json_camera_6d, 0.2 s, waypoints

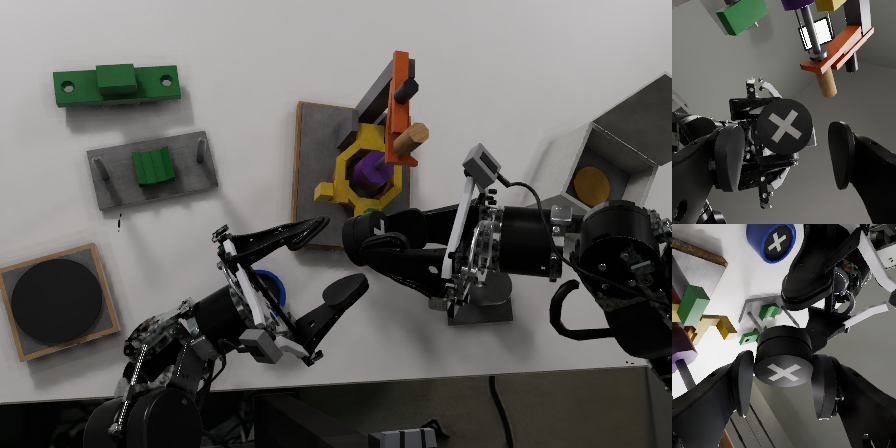R 42 14 549, -91 -12 40, -41 46 -79, 47. L 2 30 562, 84 -53 -5, -51 -77 -37, 65. Camera 707, 25 -17 -95
{"right": {"position": [0.042, 0.014, 0.549], "rotation": [0.084, 0.881, 0.466, -0.408, 0.457, -0.791], "gripper": 0.047}, "left": {"position": [0.002, 0.030, 0.562], "rotation": [-0.158, -0.344, 0.926, -0.511, -0.773, -0.374], "gripper": 0.065}}

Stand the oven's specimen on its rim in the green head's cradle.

{"right": {"position": [0.042, 0.014, 0.549], "rotation": [0.085, 0.881, 0.466, -0.408, 0.457, -0.791], "gripper": 0.031}, "left": {"position": [0.019, 0.022, 0.559], "rotation": [-0.157, -0.344, 0.926, -0.514, -0.772, -0.374], "gripper": 0.065}}
